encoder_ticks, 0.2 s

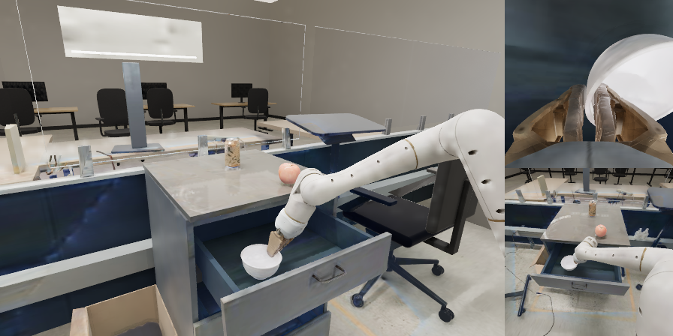R joints 5 30 43 88 -30 44 -132, 637 80 -175, 33 27 -90, -17 96 22, 5. Camera 51 634 350, 75 -60 -28, -62 -78 1
2103,2393,2534,3046,1705,2551,547,5

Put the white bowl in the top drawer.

2104,2401,2533,3049,1700,2544,550,0
